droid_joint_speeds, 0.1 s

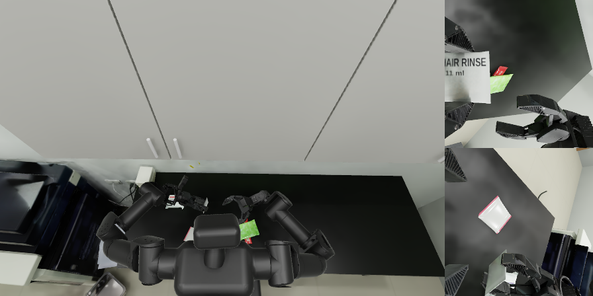R joints -10 -47 30 -117 -10 7 73, 284 -27 164, -26 80 -54, 91 38 13, 105. L joints -32 56 -48 -104 61 46 -51, 337 81 139, -16 -89 -42, -73 -18 66, 66. Camera -97 -40 1403, 55 3 -83, 2 -100 -1

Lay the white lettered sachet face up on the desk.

[0.19, -0.40, -0.02, -0.42, 0.32, 0.44, -0.14, 0.03, -0.62, -0.47, -0.48, -0.07, -0.72, 0.60, 0.26, 0.49]
